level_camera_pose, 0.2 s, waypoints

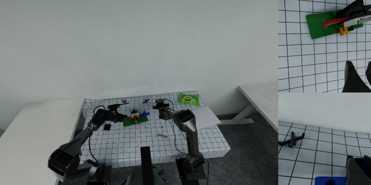R 169 852 619, 2 46 89, 98 -19 8, 14. L -146 736 394, 30 89 34, 95 -31 -3, 22. Camera 984, -2 75 66, 100 3 0
R542713405502546589598481508014 L463684348530589534595469497022

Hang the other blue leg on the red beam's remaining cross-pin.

R538709397499546589599486509000 L464687347533590530593464508022
